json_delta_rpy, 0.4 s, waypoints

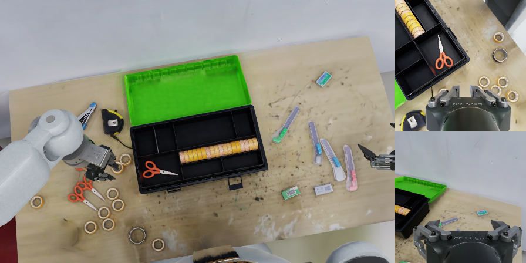R 301 -468 255, 76 30 -57, 36 -93 -2, 102. L 347 204 148, -15 -23 -96, -83 56 0, 22. Camera 95 28 1340, 26 -5 -96, -19 -98 0

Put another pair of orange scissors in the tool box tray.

{"left": {"position": {"x": 4.2, "y": 150.1, "z": -70.2}, "rotation": {"roll": -4.6, "pitch": 3.3, "yaw": -12.5}, "grip": 0.20}}
